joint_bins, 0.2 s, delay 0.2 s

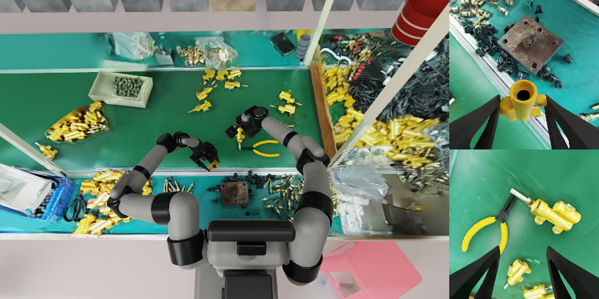R joints -59 12 -62 -61 -29 6 -76, 552 -40 96, 4 -6 -100, 83 56 0, 57. L joints -29 52 -38 -99 3 -26 -86, 375 117 110, -37 -53 -77, -73 67 -11, 54. Camera -114 44 1196, 46 2 -89, 2 -100 -1

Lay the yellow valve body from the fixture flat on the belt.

131 132 134 125 139 151 130 177 126 126 130 131 111 120 129 37
